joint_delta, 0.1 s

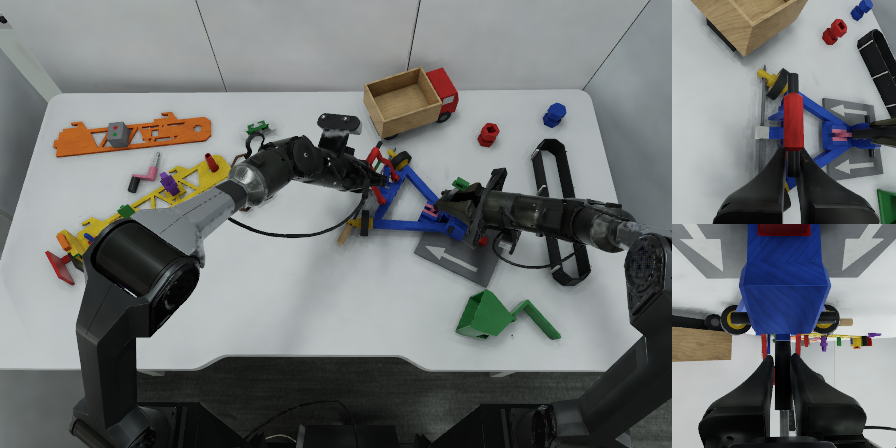R joints -8 112 -48 88 54 36, 373 -178 97, 39 77 -50, -89 45 0, 13. L joints -32 121 -88 -39 30 18, 413 -44 109, 29 -56 -78, -43 -80 42, 8. Camera 2 -3 847, 40 2 -92, 1 -100 -2

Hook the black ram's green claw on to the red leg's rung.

R500500500500500500498 L500500500500500500492
